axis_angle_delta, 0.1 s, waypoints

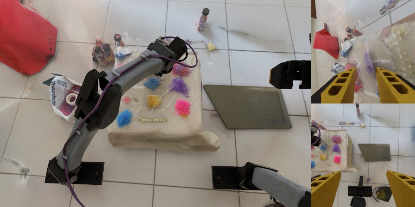R 270 -346 540, 45 3 -89, 3 -100 -3, 93. L 453 60 281, 50 41 -76, -17 -82 -55, 38. Camera 47 6 962, 31 1 -95, 3 -100 0

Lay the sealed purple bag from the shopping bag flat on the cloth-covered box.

right position: 0.0 0.0 0.0
left position: -1.7 -1.1 2.7; rotation: -0.39 -0.71 0.58 0.2; gripper: 4.4
